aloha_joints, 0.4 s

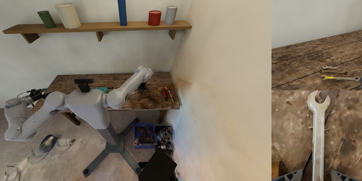R joints -162 48 100 -58 59 -47 59, 398 -366 22, -17 41 -89, 93 37 0, 25. L joints 156 -46 -160 -91 -59 4 -72, 248 505 215, 84 -47 -26, -48 -88 3, 83. Camera -399 -332 942, 65 0 -76, -1 -100 -2
[2.718, -0.810, -2.796, -1.582, -1.034, 0.067, -1.260, 1.00, -2.835, 0.833, 1.750, -1.012, 1.029, -0.817, 1.032, 0.31]

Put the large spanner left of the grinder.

[2.718, -0.810, -2.796, -1.582, -1.034, 0.067, -1.260, 1.00, -2.842, 0.837, 1.753, -1.014, 1.025, -0.814, 1.023, 0.30]
